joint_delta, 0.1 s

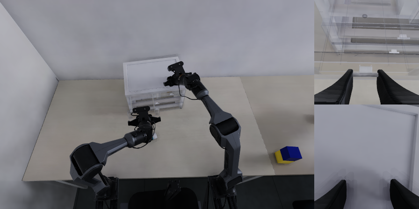R joints 16 117 -109 2 40 -1, 528 -69 243, 66 29 -70, 40 -92 0, 51. L joints -57 93 -55 59 48 -98, 323 97 178, 73 10 -68, 13 -99 -1, 29. Camera -113 30 1018, 52 -1 -85, -2 -100 -1

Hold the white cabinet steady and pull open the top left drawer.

R502505503500507502501 L497494501488502511471
